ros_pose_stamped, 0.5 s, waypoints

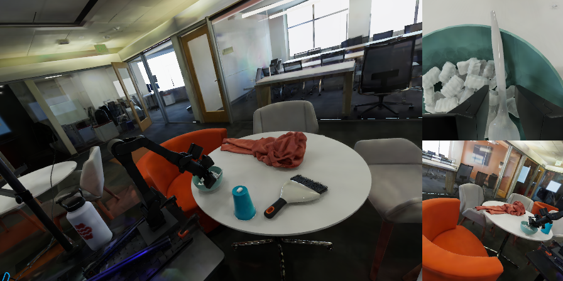R 338 -5 60, 60 -6 -80, -30 -94 -15, 22. Camera -70 -669 589, 53 76 -38, 73 -63 -25
pose: {position: {x: 0.3380, y: -0.0047, z: 0.0602}, orientation: {x: -0.934, y: 0.167, z: -0.315, w: 0.024}}
gripper: {position: 0.0221}

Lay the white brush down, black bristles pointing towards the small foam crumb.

pose: {position: {x: 0.3381, y: -0.0038, z: 0.1001}, orientation: {x: -0.935, y: 0.166, z: -0.314, w: 0.024}}
gripper: {position: 0.0564}
